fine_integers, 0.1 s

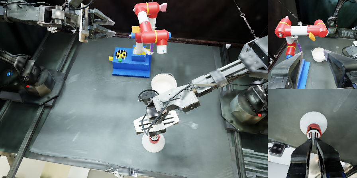R -179 -90 87, -1 0 -100, 38 -92 0, 4. L 84 104 345, 26 -92 -30, -96 -28 2, 48. Camera -426 -59 777, 53 9 -84, 15 -99 -2
-17894,-9008,8705,30788,6160,-119,362,8430,10432,34543,16642,-12330,12069,4769

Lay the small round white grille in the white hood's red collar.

-17865,-9078,8460,30754,6161,-124,0,8442,10444,34566,16645,-12326,12071,4770
